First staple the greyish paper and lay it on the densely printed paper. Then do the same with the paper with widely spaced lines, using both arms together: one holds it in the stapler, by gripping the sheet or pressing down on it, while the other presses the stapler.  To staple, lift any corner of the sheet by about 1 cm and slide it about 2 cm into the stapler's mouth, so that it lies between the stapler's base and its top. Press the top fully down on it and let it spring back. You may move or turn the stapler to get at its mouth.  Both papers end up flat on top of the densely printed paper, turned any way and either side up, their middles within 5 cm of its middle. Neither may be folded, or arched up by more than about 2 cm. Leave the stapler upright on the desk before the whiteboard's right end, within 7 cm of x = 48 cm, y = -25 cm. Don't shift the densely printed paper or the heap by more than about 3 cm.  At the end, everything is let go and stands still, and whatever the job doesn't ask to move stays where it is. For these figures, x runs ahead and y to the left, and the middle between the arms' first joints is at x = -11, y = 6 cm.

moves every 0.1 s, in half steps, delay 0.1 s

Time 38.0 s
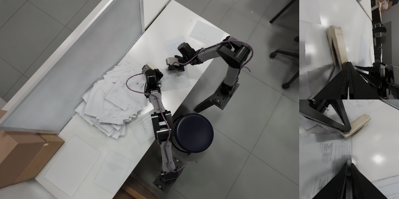C578 R532789366432572488482499598008 L514781364522555580549422540000

L494594456479498499500
L494600454478496498500
L495602452475496498500
L495602452473496497500
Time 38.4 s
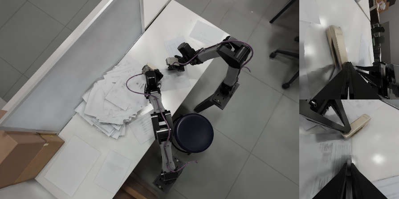C578 R532789366432572488482499598008 L514781364523553582549421537000

L495602452473496497500
L495600452472496499500
L495600452471496498500
L493600451471496498500
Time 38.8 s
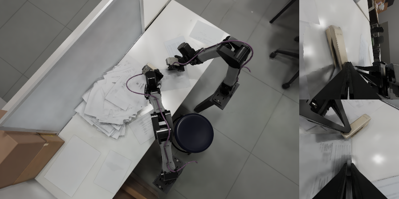C578 R532789366432572488482499598008 L514781364523552582549421536000

L493600451471496498500
L494598454471496498500
L494598454471496498500
L494596454471496498500
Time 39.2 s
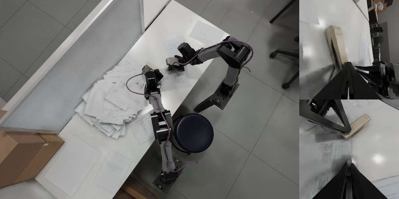C578 R532789366432572488482499598008 L514781364523551583549421535000

L494596454471494498500
L494596454471494498500
L494596454469494497500
L494578456469494497500
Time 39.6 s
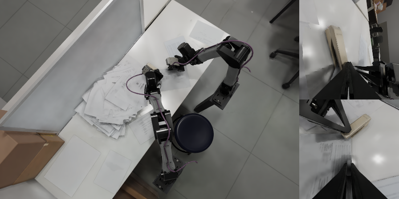C578 R532789366432572488482499598008 L514781364523551583549420535000

L496558462469494497500
L496530469468494499500
L497502475469494497500
L497484479472494499500
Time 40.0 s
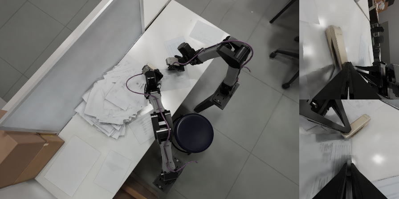C578 R532789366432572488482499598008 L514781364523553581549421538000

L498454480478496501500
L497428482483496501500
L497418486490496501500
L494404480494498501500
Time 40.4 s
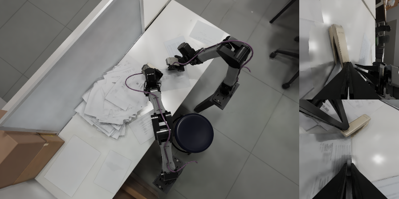C578 R532789366432572488482499598008 L514779362523561576548425546000

L492396471
R509496494 L483378463506498501500
R515494488 L475362454512498503500
R535492475 L470368443514498504500
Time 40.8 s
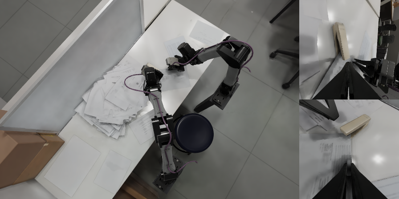C578 R532788366432572488482499598008 L514775358523567571547429552000

R553494460 L470380439514500504500
R556482464 L473396434512496503500
R545468477 L475406430512490500500
R528444496 L475412430513486501500
